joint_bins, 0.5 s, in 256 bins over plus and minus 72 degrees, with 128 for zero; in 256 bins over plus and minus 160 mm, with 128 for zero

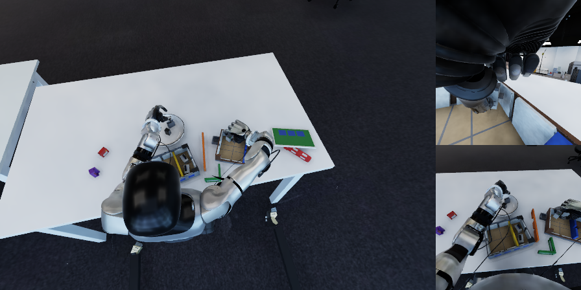R joints -74 -67 130 50 -10 -48 -52, 344 -242 45, 24 23 -94, -71 -62 -33, 23, tips -11 -79 133, -12 -114 131, 0 -81 80, 14 -82 76, 29 -85 72. L joints -51 5 -21 29 19 45 -4, 466 23 101, 39 -66 -64, 89 44 9, 33, tips -7 70 135, -10 115 132, 0 80 79, 14 84 74, 31 84 74. Camera -142 -125 831, 50 -6 -87, -14 -99 0

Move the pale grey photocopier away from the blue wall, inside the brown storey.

132 131 128 132 128 128 125 0 128 128 128 128 128 128 128 128 128 128 128 128 128 128 128 128 128 128 128 128 128 128 108 128 128 128 128 128 128 128 128 128 128 128 128 128 128 128
